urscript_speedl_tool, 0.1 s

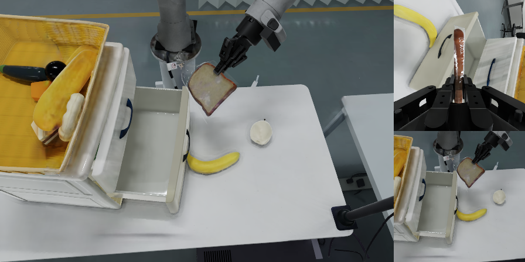R 74 576 516, -61 59 -52, -50 -80 -33, 10. Camera 865, 0 88 47, 100 -1 0

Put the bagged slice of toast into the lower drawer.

speedl(in_tool([0.160, 0.189, 0.134, 0.19, -0.78, 0.70]), a=5)
rq_move(255)
